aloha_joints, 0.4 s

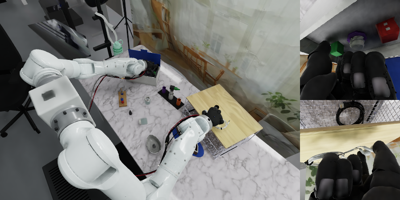R joints -76 -55 73 -97 -42 24 18, 583 -251 221, 49 66 -56, -82 57 -5, 22, tips 1 -123 193, 20 -145 184, 11 -119 114, 15 -111 103, 21 -115 96. L joints 51 -59 -41 -60 37 27 -11, 636 283 79, 24 -33 -91, 80 60 0, 31, tips -30 135 201, -22 166 201, -11 118 119, -7 114 105, 2 117 92. Camera 42 -428 964, 37 47 -80, 79 -61 0
[0.892, -1.022, -0.721, -1.045, 0.642, 0.466, -0.196, 0.34, -0.030, 0.135, 0.201, -0.022, 0.166, 0.201, -0.011, 0.118, 0.119, -0.007, 0.114, 0.105, 0.002, 0.117, 0.092, -1.331, -0.964, 1.276, -1.686, -0.732, 0.420, 0.309, 0.24, 0.001, -0.123, 0.193, 0.020, -0.145, 0.184, 0.011, -0.119, 0.114, 0.015, -0.111, 0.103, 0.021, -0.115, 0.096]

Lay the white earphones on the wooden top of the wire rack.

[0.892, -1.022, -0.721, -1.045, 0.642, 0.466, -0.196, 0.37, -0.030, 0.135, 0.201, -0.022, 0.165, 0.201, -0.011, 0.118, 0.119, -0.007, 0.114, 0.105, 0.002, 0.117, 0.092, -1.168, -1.058, 1.207, -1.542, -0.776, 0.480, 0.348, 0.15, 0.000, -0.123, 0.194, 0.020, -0.145, 0.184, 0.011, -0.119, 0.114, 0.015, -0.111, 0.103, 0.021, -0.115, 0.096]
